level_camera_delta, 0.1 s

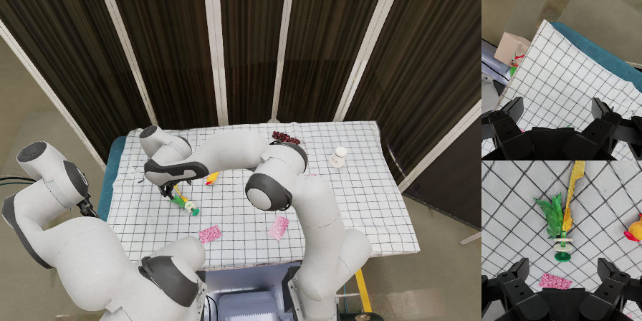R -253 1075 548, 19 96 -18, 69 1 73, 85. L -503 895 394, 0 100 0, -57 0 82, 85. Camera 1210, 0 84 54, 100 0 0

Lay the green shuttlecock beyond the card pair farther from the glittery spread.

done
